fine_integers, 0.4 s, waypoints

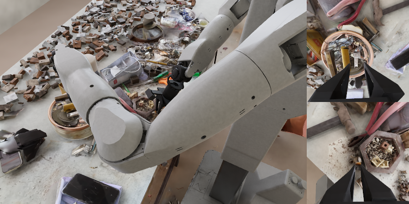R 385 97 33, 30 36 -89, 76 -65 -1, 14. L 621 300 168, -2 -3 -100, -81 59 0, 37. Camera 52 754 904, 32 -59 -74, -88 -48 0
38476,9685,3280,-26047,-11967,-6355,1423,62135,30034,16825,14023,-27749,314,3742

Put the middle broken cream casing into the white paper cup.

39411,6818,9238,-26063,-11928,-6491,766,62150,30036,16840,14026,-27752,316,3817
